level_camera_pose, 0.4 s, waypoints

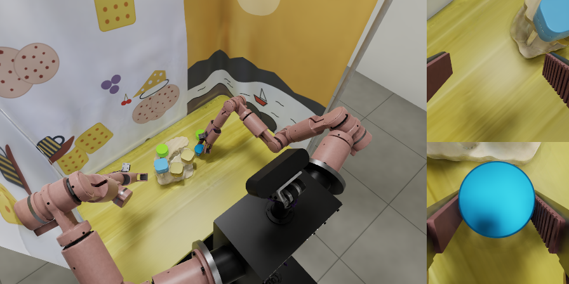R -66 1193 781, -42 90 -10, -24 0 97, 54. L -327 1022 543, 1 85 53, 100 0 -2, 80. Camera 1226, 0 82 57, 100 0 0
R484798445458590490476500597054 L418755386501585553600500498080

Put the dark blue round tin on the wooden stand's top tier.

R488775445458590490476500597048 L418756386501585553600500498081
